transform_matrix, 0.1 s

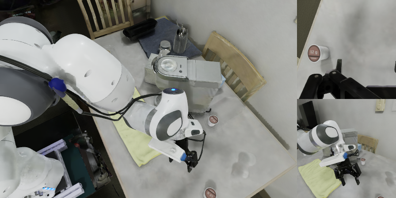R 488 -262 86, -14 -52 -85, -36 82 -44, 86. Camera 291 -336 888, 27 44 -86, 86 -51 0
matrix: -0.925 -0.356 -0.135 0.488 -0.241 0.822 -0.515 -0.262 0.295 -0.444 -0.846 0.086; gripper: 0.086

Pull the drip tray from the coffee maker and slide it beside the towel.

matrix: -0.982 -0.172 -0.080 0.462 -0.116 0.877 -0.466 -0.212 0.151 -0.449 -0.881 0.094; gripper: 0.089
